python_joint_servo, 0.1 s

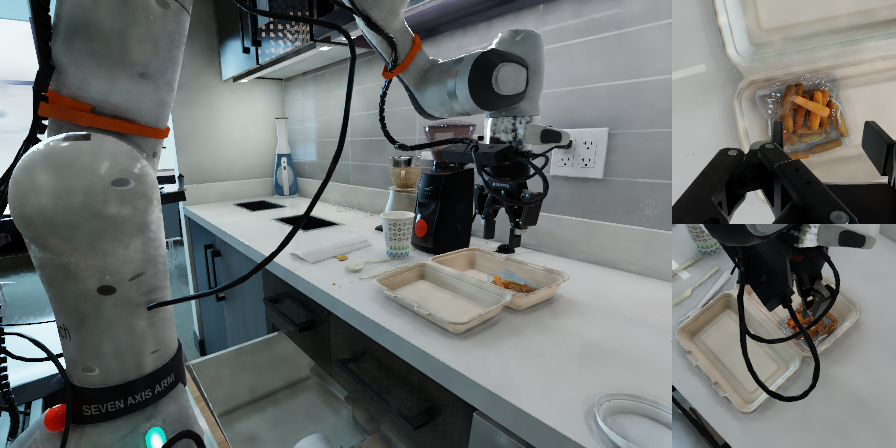R joints -7 17 -2 -109 1 126 6, 610 -95 121, 0 0 -100, 29 96 0, 60. Camera -20 -449 314, 57 79 -23, 81 -59 -3
arm.servo_j([-0.126, 0.294, -0.033, -1.897, 0.019, 2.196, 0.109])
arm.gripper.move(0.060)

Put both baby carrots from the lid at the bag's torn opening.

arm.servo_j([-0.125, 0.265, -0.034, -1.906, 0.018, 2.177, 0.118])
arm.gripper.move(0.087)
